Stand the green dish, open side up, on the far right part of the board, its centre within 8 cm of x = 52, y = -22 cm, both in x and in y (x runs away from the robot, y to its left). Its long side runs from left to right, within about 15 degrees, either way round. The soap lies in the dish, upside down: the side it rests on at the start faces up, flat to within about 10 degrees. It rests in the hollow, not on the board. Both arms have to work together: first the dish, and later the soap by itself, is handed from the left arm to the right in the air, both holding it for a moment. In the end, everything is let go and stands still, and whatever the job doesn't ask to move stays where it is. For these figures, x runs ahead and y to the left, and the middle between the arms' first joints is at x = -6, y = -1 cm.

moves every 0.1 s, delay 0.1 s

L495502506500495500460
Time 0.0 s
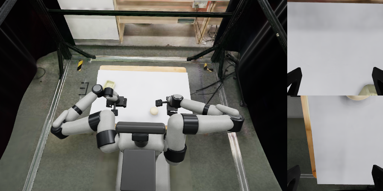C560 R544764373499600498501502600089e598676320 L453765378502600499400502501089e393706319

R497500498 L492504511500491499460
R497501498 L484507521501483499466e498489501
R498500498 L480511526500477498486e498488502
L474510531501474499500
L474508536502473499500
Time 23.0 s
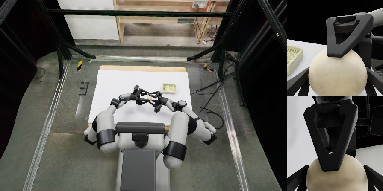C560 R505765399406509533501405531066e588730318 L510766399600501497498482402066e422745320

R501501500500500499460 L500502499
R500501500500500500460
hold
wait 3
L500500500500500500526
L500500500500500500526
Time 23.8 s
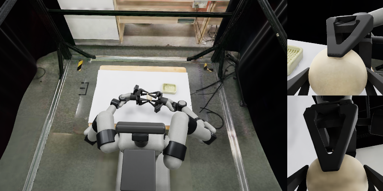C560 R505765399406510533501405531066e588730318 L510766399600501497498482402067e422745320

L500500500500500500523
L500500500500500500505
hold
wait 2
R511500502500500496490 L488500500
R522500504500500492490 L477500500
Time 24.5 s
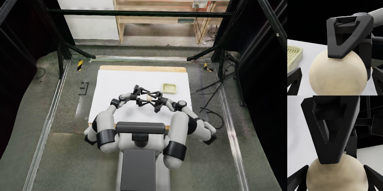C560 R505766399406511532500405531066e589728319 L510766399600501497497481402089e421745319

R536505511500500483490 L461501501
R542502520501500476490 L454501499
R537500527502500472490 L462502499
R530503529502499470490 L474502498
R524504529502499470490 L488501498
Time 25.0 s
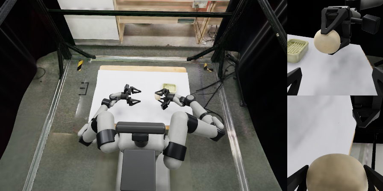C560 R523770407418548531461414533066e594716322 L492765400600501497497482402089e415741317

R524506528501500470490 L496501499
R526507529501500470490
R525505530501500471490
R524504531501500471490
R523504530501500470490
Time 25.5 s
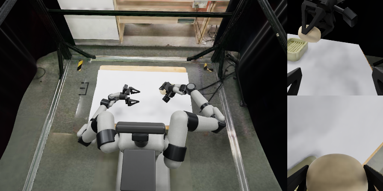C560 R536775420454584529422446533066e592709331 L491765400600501497497482402089e414741317

R522504530502500471490
R522503530502499471490
R520503527501500473490
R517501525501500476490
R510500518501499483490
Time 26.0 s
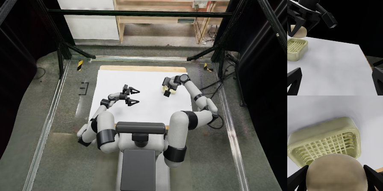C560 R548779432501596529406491534066e585707342 L491765400600501497497482402089e414741317

R508499512500499489490
R505499506500500494490
R504498503
R502498501
R502498501
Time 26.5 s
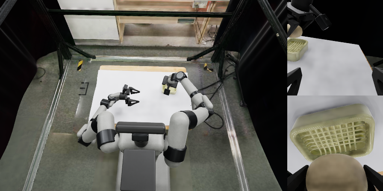C560 R549779435509595528405500533066e581707346 L491765400600501497497482402089e414741317

R502498501
R502498501
R502498501
R502499501
hold
hold
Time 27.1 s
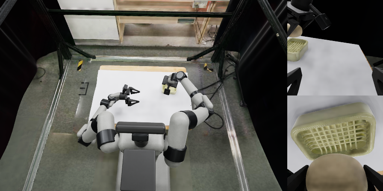C560 R550779435510595529405500533066e580707346 L491765400600501497497482402089e414741317

hold
R501508500
R501516500
R499524499
R496527499
R496525497
R496519497
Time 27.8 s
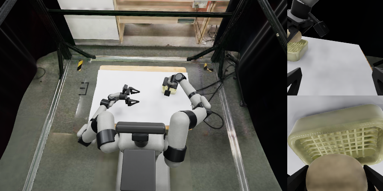C560 R552787435513595529406503533066e578709346 L491765400600501497497482402089e414741317

R495510499
R496504500
R496501501
R497501501
R497501500
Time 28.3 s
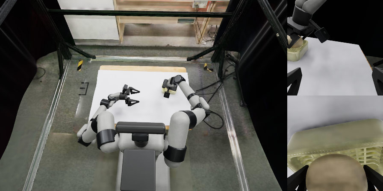C560 R551790435512595528406503533066e577711346 L491765400600501497497482402090e414741317

R497501501
R498501500
hold
hold
hold
R500500500500500501515
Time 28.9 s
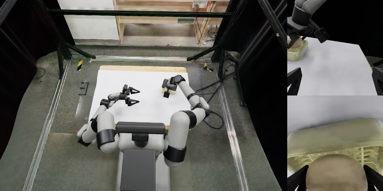C560 R550790435511595529405501533066e577712347 L491765400600501497497482402090e414741317

R500500500500500501515
R501500500500500500513
hold
hold
hold
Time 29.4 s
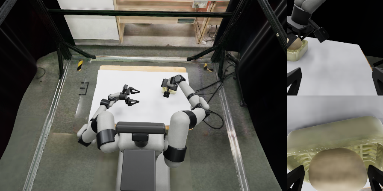C560 R550790436510595529406500533078e578711346 L491765400600501497497482402090e414741317

hold
R499493497
R498486495
R499474491
R501466490
R503462492
R504465492
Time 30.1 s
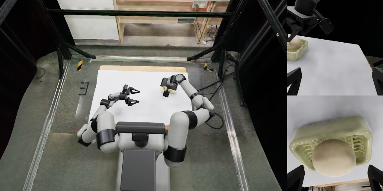C560 R548776431509595529405499533078e583706343 L491765400600501497497482402090e414741317

R502476492
R502484495
R503493497
R503497498
R502500499
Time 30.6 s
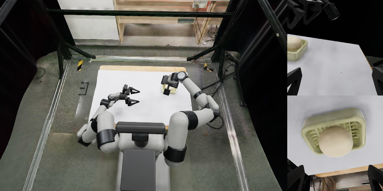C560 R548770430510595529406499533078e586702342 L491765400600501497497482402090e414741317

hold
hold
hold
hold
hold
hold
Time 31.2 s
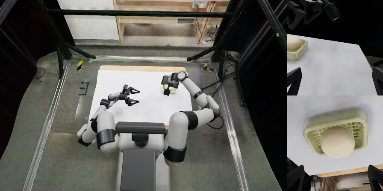C560 R548771429510595529406500533078e586702341 L491765400600501497497482402090e414741317

hold
hold
hold
hold
hold
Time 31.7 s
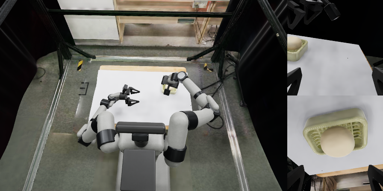C560 R548770429511595529406500533078e586702342 L491765400600501497497482402090e414741317

hold
hold
hold
hold
hold
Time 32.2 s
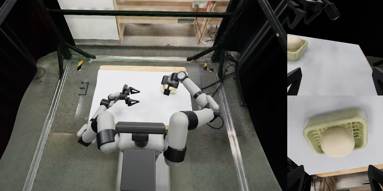C560 R548770429511595529406500533078e586702342 L491765400600501497497482402090e414741317

done
